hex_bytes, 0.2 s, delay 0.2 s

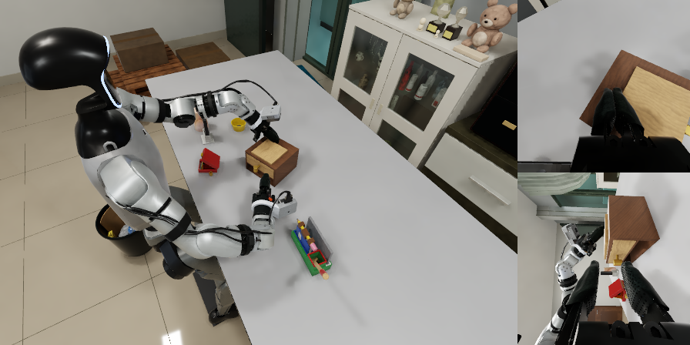R 21 633 535, 10 1 100, 0 100 -1, 28. L 60 622 709, 70 70 -12, -19 2 -98, 0. Camera 719, 0 74 67, 100 0 0

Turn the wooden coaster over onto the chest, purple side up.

8008008008008008009F87FB8717ED800800800FFF
